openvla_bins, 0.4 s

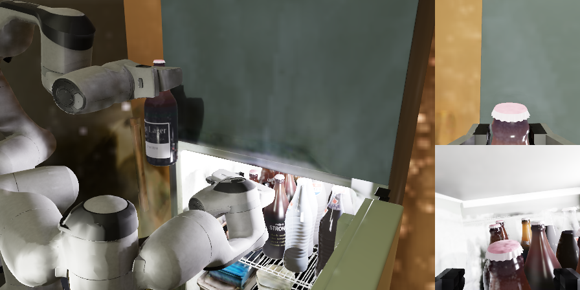R 112 112 1101, 58 -20 79, 80 30 -52, 78. L -148 -189 880, 48 -35 81, 88 14 -46, 33. Camera 684, 0 -95 -31

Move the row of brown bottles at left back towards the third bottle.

128 128 128 128 128 128 255 128 128 128 128 128 128 0
